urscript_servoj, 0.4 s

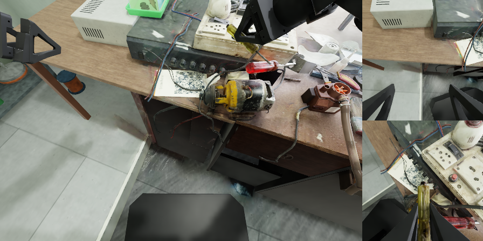R joints -87 43 83 -129 -85 -50 59, 525 -94 217, 50 36 -78, 59 -81 0, 16. L joints 108 -81 -112 127 93 28 -42, 511 320 201, 64 -20 -74, -30 -95 0, 79. Torso joints 100. Base. Camera 217 26 410, 49 1 -87, 1 -100 0
servoj([-1.5124, 0.7543, 1.4540, -2.2595, -1.4831, -0.8713, 1.0346]) # right
rq_move(215) # right
servoj([1.8889, -1.4105, -1.9506, 2.2194, 1.6179, 0.4928, -0.7362]) # left
rq_move(53) # left
set_torso([0.100])
set_base([0.000, 0.000, 0.0000])

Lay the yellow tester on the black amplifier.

rq_move(231) # right
rq_move(52) # left
set_base([-0.003, 0.009, 0.0389])
